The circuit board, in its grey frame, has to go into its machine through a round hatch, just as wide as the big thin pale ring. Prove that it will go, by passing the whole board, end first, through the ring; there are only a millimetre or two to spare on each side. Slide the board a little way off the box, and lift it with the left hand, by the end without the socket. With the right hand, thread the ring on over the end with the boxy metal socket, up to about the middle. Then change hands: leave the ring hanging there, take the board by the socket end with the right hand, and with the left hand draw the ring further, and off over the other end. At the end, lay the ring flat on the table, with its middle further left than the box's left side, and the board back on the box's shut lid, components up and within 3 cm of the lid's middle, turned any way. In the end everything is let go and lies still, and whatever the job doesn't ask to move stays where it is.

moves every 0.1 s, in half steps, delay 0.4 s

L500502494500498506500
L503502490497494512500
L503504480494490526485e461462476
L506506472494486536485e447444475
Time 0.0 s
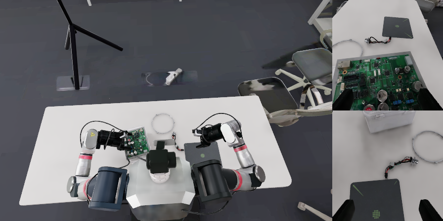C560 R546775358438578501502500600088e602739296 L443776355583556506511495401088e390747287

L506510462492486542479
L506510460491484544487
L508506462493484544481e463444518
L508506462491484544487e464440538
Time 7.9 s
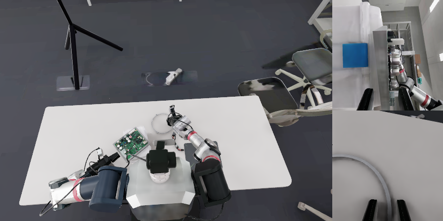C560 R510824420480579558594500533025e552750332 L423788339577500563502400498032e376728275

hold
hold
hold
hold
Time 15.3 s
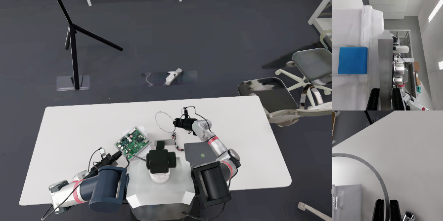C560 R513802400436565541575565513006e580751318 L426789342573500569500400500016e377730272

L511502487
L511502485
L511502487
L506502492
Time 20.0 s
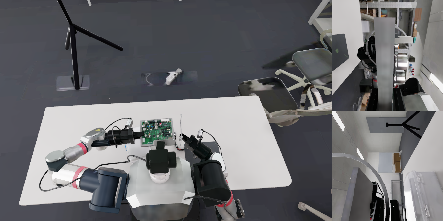C560 R520766362425499566499600501006e575755258 L467745354600500508500400500016e374713303

L502496500
L502496500
L502496498
hold
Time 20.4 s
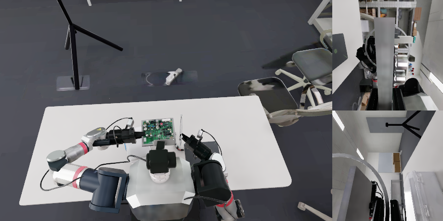C560 R520766362425499566500600501006e575755258 L468745354600499508499400500016e374713303

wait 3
R492502500
R486502499
R478500501
R472500502500498498496
R472500502
R476498501
R482498501
R486498503
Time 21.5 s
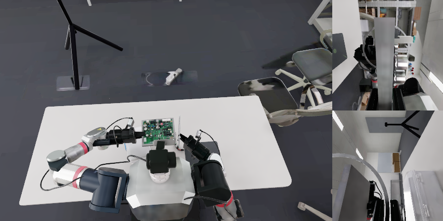C560 R517767362424500566500600500006e574755258 L469745354600499507499400500016e374713303

R492498508
R494498508e511502513
R494500506502496500496e517500517
R494500504500492502496
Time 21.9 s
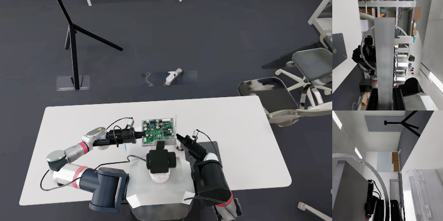C560 R512767362424501565501600500006e574756259 L469745354600499507499400500016e374713303

R492498504500490502496
R492498504500490502496
R492498502500490502496
R492498502498490502496
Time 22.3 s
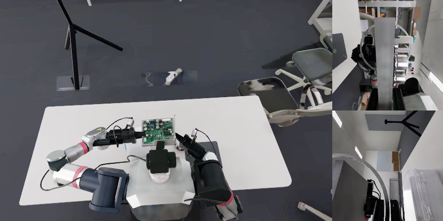C560 R511767363423500563502600501006e576756261 L469745354600499507499400500016e374713303

R492498500498492502496
R490498499
R490500497
R492500498
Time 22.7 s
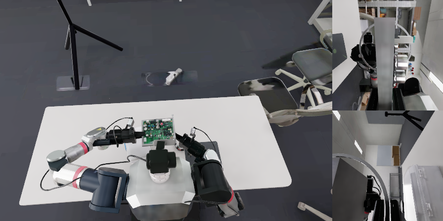C560 R509767363418500558501600501006e578757265 L469745354600499507499400500016e374713303

R496498500
hold
hold
hold
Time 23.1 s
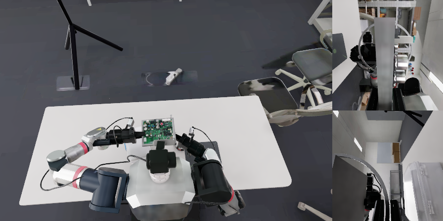C560 R507767362417500555501600501006e578757267 L469745354600499507499400500016e374713303

hold
R496500500
R490500499
R480498499
R472496498
R460496498
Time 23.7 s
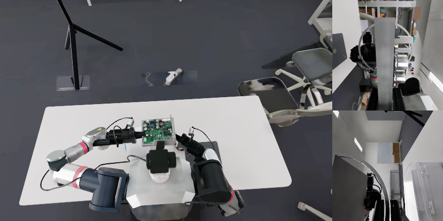C560 R507766362417500556501600501006e578757267 L469745354600499507499400500016e374713303

R452496497
R448496497
R448498497
R452500495
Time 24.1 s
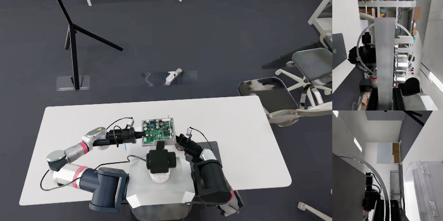C560 R502767362417501556501600500006e577758267 L469745354600499507499400500016e374713303

R456500495
R472502498
R484506501
R494508502500500500524
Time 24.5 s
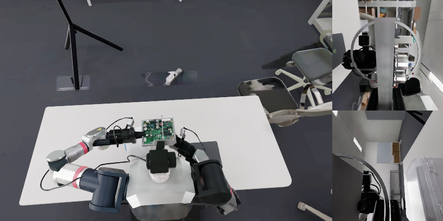C560 R492766361417500556501600501006e574760269 L469745354600499507499400500016e374713303

R498506500500498500524
R504504500500498500517
R508502502
R528500502
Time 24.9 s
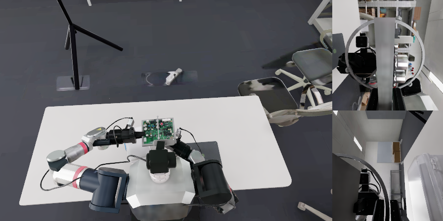C560 R487767361417500555501600501008e572761271 L469745354600499507499400500016e374713303

R546498501498496502500
R574492498498486500505e548480507
R594486498500480500505
R602482498500480500506
